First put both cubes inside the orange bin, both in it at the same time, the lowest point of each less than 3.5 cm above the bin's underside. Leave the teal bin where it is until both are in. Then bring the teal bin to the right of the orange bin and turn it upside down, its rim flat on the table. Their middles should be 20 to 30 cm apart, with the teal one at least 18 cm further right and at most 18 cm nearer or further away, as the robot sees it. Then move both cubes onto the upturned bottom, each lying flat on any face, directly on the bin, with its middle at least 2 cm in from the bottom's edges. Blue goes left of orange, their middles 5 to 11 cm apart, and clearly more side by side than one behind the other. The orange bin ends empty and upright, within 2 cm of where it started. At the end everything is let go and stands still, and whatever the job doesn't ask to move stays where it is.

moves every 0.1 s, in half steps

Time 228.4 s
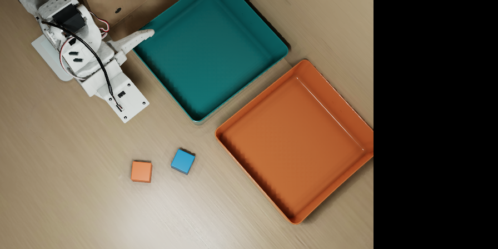C578 R477694301528588461421498438115

R507496493
R513492487499496503495
R524482471502492506479
R537474458500490507480
R542472455501486509488
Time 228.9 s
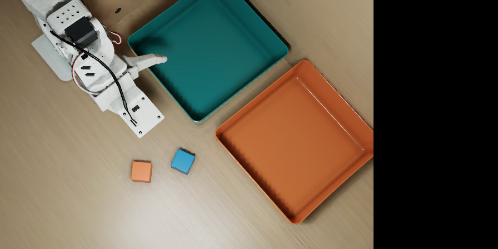C578 R483690294527589463423496436095

R525484476502490506500
R525484473501492504482
R535476459499490506482
R542470452499488506488
R528482471499490506500
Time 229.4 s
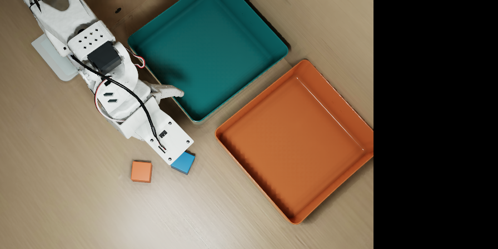C578 R491683283526589463428493431077

R528488471500488507477
R539488458501486509477
R541490457501486509485
R526494475500488507500
R513516491502488506500
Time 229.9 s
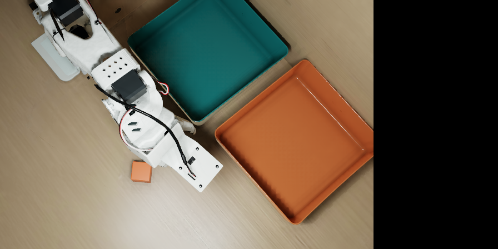C578 R499681274525590464434489426055

R508532497503488508500
R507534500503488508500
R507530503502490506500
R503526505502492506500
R502522503502492506500
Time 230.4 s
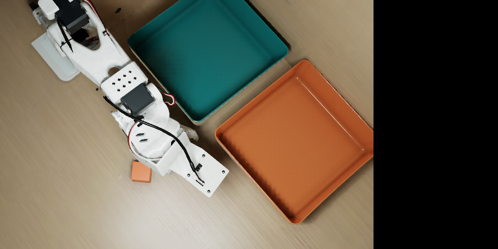C578 R500687272525590465438487423055

R503520505502492506500
R503518505501492504500
R502518503501492504500
R502520503503492505500
R502514506503494505500
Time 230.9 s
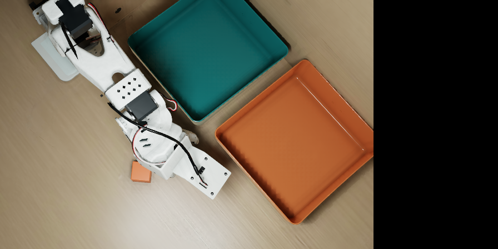C578 R501690272524591466440486421055

R502506506
R502502506
R502504506
R502504506
R501502504
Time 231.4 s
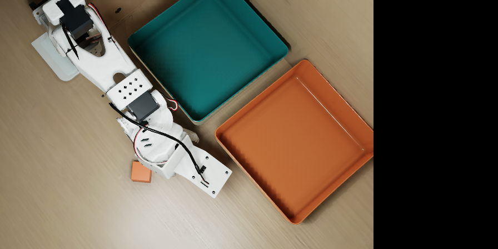C578 R501691272524591467442486420055

hold
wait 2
R500520500
R500538500501498502500
R500544500
R503540498
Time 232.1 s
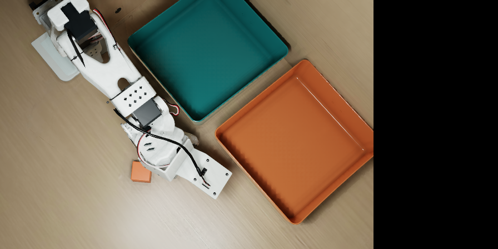C578 R502698272524592467443486419055

R505524504500496500492
R506506508500494500492
R505498504499496498460
R502498499499500498463
R502498499499500498475
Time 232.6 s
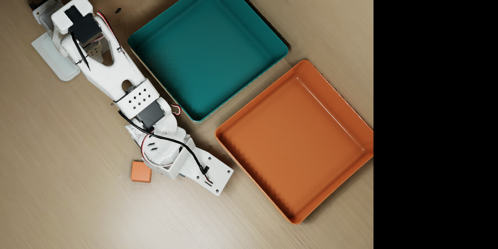C578 R502701273523592469445486418029

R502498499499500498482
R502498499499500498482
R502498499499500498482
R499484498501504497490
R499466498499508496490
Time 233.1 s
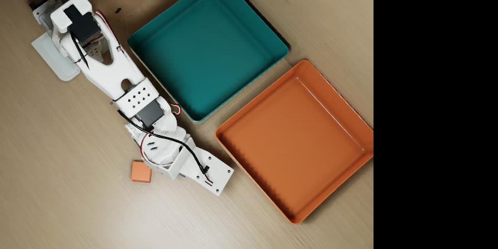C578 R502699273524592468445486418029

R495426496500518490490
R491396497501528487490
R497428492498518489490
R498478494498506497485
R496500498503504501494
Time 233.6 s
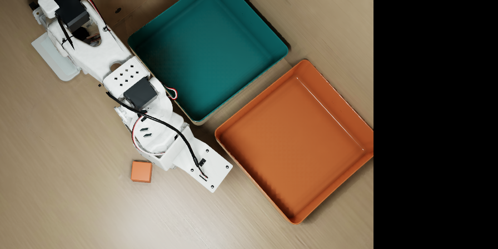C578 R502685274526590466437489423011

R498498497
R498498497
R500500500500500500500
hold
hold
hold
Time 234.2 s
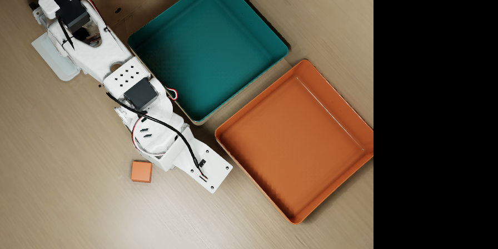C578 R502685274526591466437489423011

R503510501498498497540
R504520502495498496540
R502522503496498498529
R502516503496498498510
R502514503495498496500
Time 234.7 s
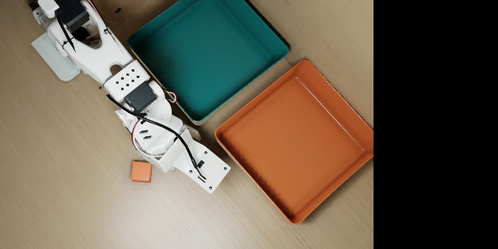C578 R502689274527589464437489424051

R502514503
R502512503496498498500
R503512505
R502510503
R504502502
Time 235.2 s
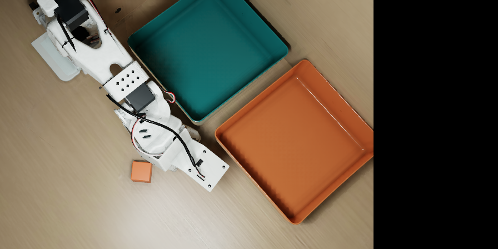C578 R502692274529588463437488423051

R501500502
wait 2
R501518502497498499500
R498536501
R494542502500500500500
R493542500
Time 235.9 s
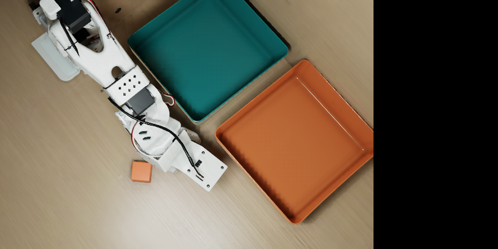C578 R502698274531586460437488423051

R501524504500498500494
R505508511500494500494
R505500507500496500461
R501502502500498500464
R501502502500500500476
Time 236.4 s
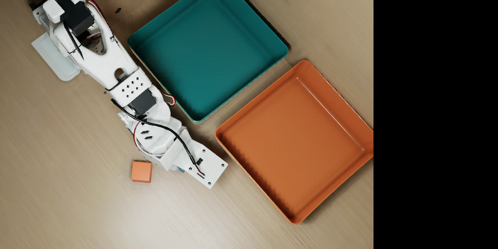C578 R502700275531587461438488422029

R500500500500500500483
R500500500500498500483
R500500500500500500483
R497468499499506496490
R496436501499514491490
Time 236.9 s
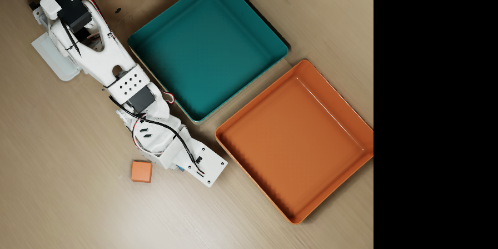C578 R502697276532587461437489423029

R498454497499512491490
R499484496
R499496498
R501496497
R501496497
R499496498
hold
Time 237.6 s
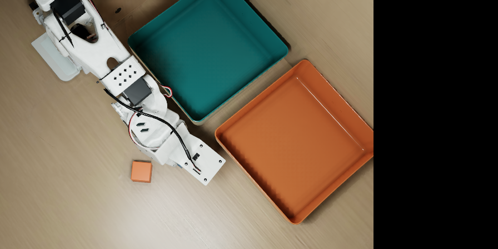C578 R502694276533586460435490425029

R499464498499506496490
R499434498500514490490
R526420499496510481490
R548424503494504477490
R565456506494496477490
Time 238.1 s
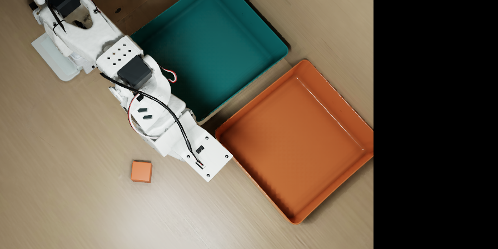C578 R508677276541580456428499430029

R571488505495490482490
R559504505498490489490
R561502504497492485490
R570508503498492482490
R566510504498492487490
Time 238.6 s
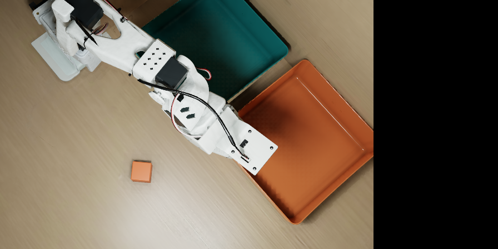C578 R524677277554573458434506425029

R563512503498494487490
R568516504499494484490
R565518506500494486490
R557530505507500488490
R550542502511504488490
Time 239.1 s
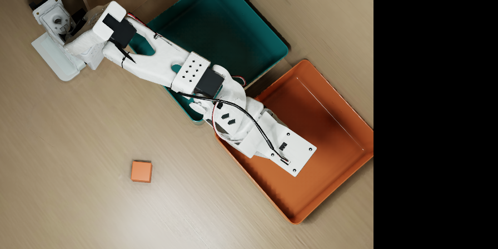C578 R540683278564566461437517425029

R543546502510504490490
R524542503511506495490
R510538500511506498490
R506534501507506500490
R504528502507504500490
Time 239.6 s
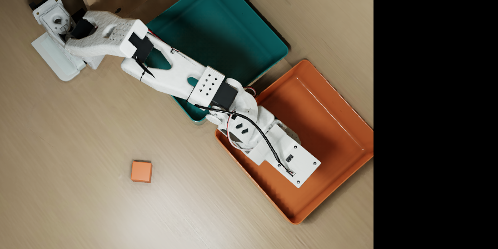C578 R544693277563568463433525431029

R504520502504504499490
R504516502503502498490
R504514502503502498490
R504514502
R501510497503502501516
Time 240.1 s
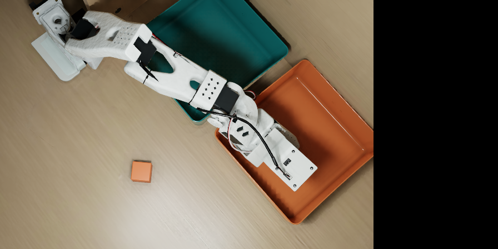C578 R545697277563569464431528433030

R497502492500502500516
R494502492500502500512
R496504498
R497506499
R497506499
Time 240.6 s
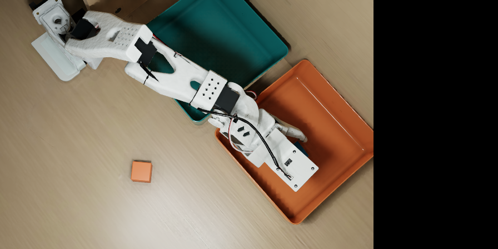C578 R545696277563568464431529433042

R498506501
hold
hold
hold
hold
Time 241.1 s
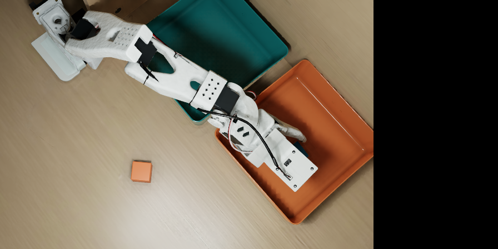C578 R545697277563569464431528434042

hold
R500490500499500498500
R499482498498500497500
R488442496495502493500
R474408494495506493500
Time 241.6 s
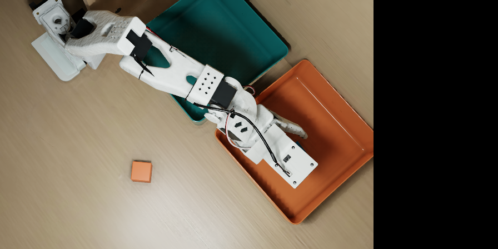C578 R544688277566565462432530433042

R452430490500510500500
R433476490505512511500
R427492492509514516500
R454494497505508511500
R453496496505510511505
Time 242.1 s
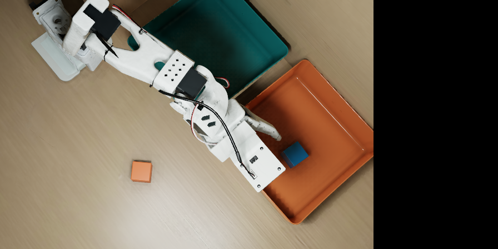C578 R530680275557570458424528442043

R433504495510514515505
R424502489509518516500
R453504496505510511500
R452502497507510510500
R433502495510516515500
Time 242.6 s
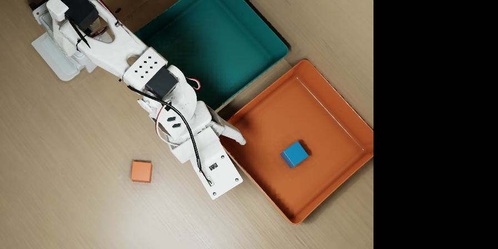C578 R515681274544579457414523455047

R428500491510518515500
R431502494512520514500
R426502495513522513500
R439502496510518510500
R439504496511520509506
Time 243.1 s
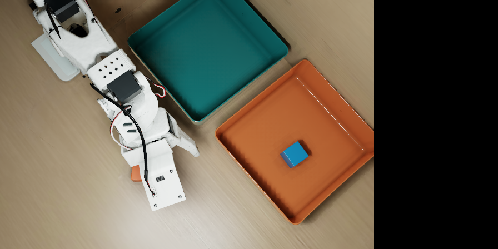C578 R497681271528587458405518474048

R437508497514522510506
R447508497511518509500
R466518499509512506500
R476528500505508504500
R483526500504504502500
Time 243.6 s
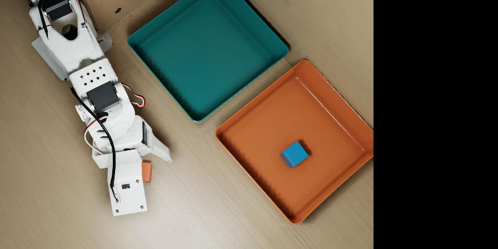C578 R487686271517591463402514489052

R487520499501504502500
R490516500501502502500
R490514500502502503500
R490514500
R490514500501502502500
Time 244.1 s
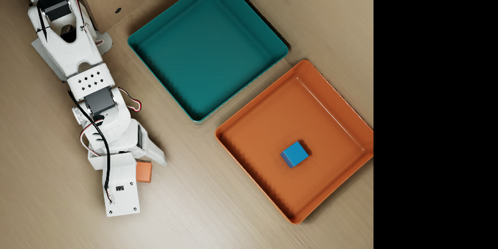C578 R485690271516592463401514492052

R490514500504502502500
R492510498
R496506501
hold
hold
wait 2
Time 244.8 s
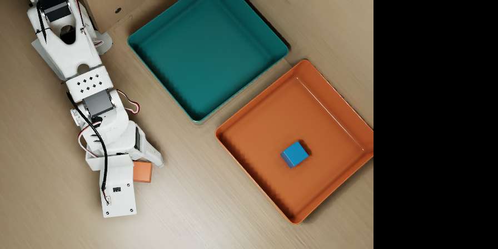C578 R484691271515592464401513493052

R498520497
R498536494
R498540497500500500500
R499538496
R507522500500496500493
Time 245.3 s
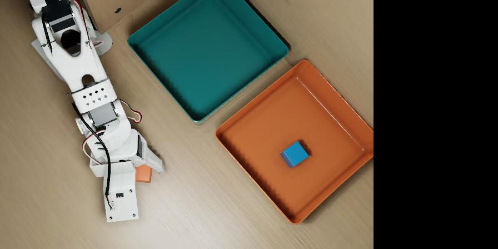C578 R484699269515592463401513493051

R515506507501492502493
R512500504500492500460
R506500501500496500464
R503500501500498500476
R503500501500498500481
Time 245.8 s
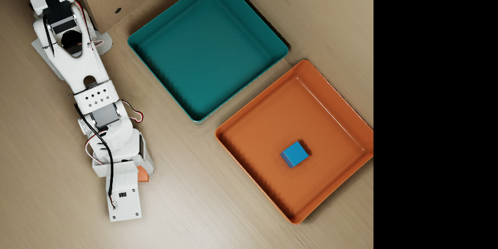C578 R484700270515592463401513491030

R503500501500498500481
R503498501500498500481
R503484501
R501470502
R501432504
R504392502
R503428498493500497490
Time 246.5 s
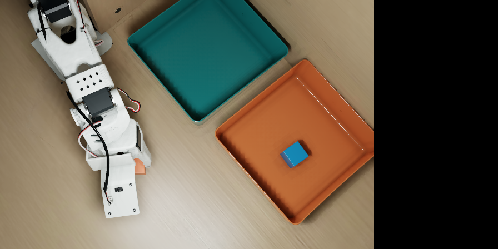C578 R484686271515593465401512491030

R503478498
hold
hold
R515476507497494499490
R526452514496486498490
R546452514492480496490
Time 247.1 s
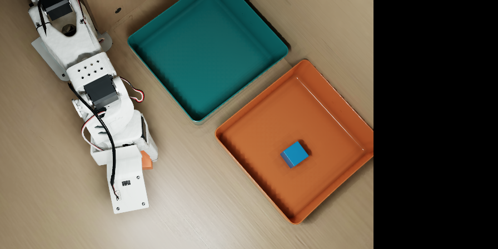C578 R488680272518592464402513483030

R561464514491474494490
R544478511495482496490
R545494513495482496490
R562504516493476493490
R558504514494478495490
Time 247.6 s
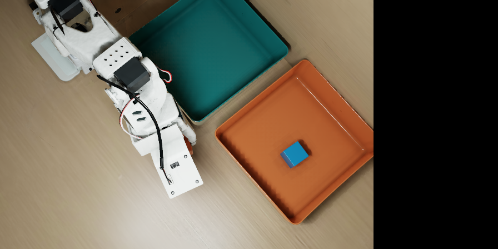C578 R502677277529589465409514461030

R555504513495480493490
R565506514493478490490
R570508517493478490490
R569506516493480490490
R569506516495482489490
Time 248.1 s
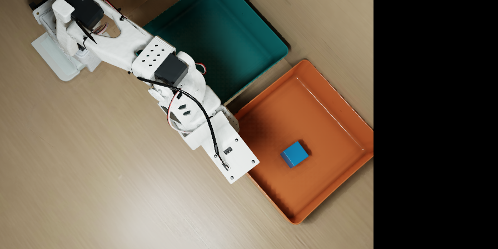C578 R519679281542585467420517442030

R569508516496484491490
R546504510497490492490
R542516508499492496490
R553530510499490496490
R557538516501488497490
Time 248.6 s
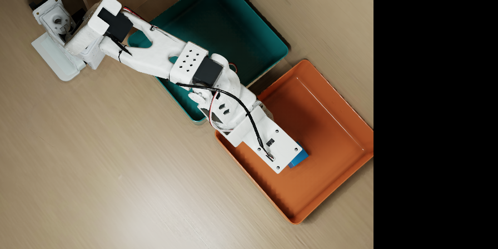C578 R533685284548583471429518432030

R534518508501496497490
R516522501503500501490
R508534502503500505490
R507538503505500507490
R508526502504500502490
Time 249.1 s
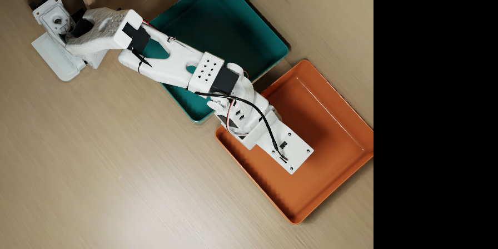C578 R537693285545585474430517431030

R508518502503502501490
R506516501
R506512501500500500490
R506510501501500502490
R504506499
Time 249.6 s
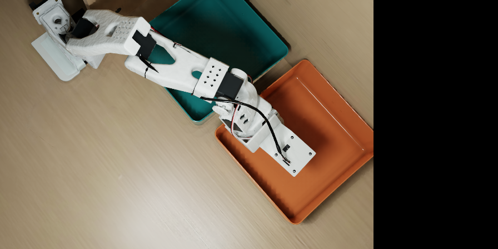C578 R538697285545586475430517431030

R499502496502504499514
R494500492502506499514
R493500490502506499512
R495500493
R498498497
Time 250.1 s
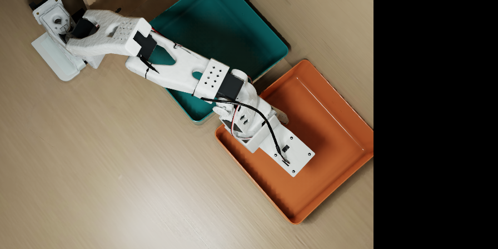C578 R538698285544587476430516431043

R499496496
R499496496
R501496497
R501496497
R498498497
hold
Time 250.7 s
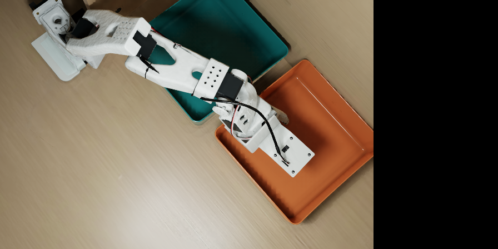C578 R538698285544586475429517431043

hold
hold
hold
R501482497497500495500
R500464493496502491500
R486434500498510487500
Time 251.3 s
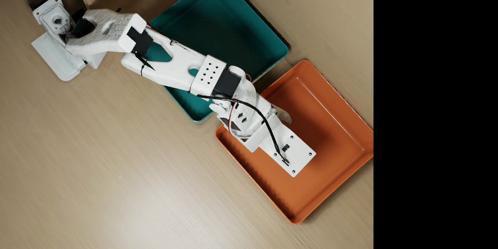C578 R538692284548583473428519433043

R472414509503516483500
R459434518511522488500
R448470523519528496500
R445490526524530503495
R445496526523528506495
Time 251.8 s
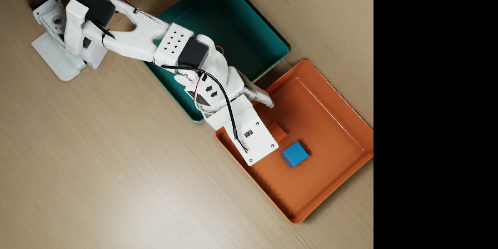C578 R527679289548583472417533455041

R446498525521528505494
R446498525521530505500
R446498525521530505500
R446498525521530505500
R445498523519532506500
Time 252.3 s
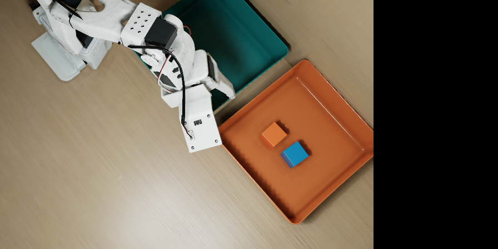C578 R513678295538589476408536488037

R446496525519532506500
R446498525517532508492
R450498522516528506492
R469500514511518505495
R476504511509514506500
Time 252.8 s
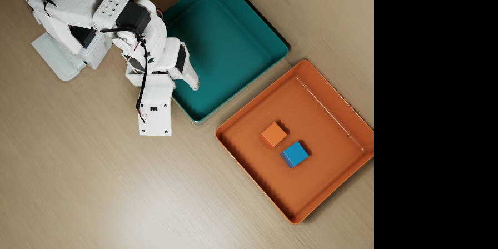C578 R502677300530593480407533516029

R471508515511516509500
R473504514511516509500
R480504509507512507500
R485508506506508508500
R487514506508506512500
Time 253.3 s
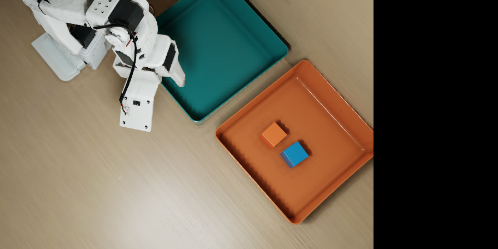C578 R497678302522596484408526528029

R489516505509504513500
R489516505509504513500
R489516505509506513500
R489514505508504512500
R493508505509540503500
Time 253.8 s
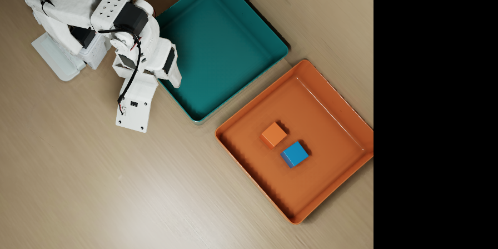C578 R495680303515598488410519539029

R497504502512578497500
R497504502512586497500
R497504502511586495500
R498504504510584493500
R499502503510584493500
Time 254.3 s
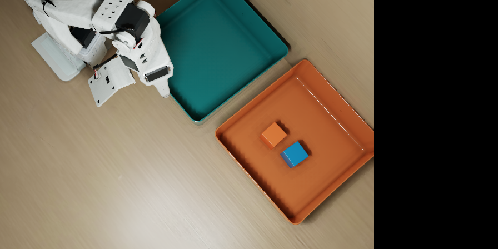C578 R494681302514598489473515595029

R501502504510584493500
R502502503511586495500
R501502502511586495500
R501500502510586493500
R502500503509588492500
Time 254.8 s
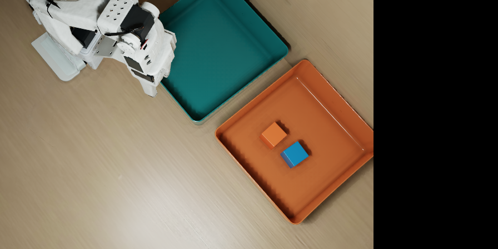C578 R493682303512599490556502583029

R502500503509588492500
R502500503505546497500
R501502502501506502500
hold
hold
R500524510506496513500
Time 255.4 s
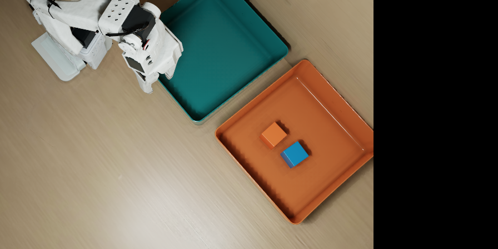C578 R493682303510599490578498563029

R497550517513492525500
R496554512508494519500
R496552508504496509500
R489530498503500505485
R483510490502502503485
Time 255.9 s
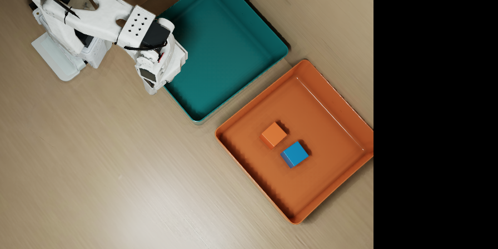C578 R492692305500600496576503564021

R490502492500500500477
R496502498500500500484
R500502500500498500494
hold
hold
hold
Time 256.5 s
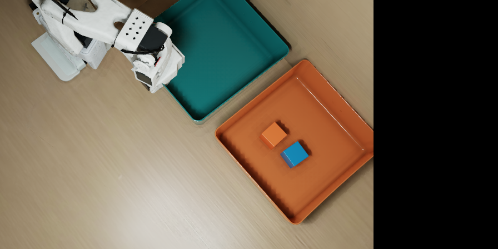C578 R491693304499600496577503563003

R498472497496496491498
R495442493490496482498
R495430489484498472498
R499430484477496467499
R496438481476496468499
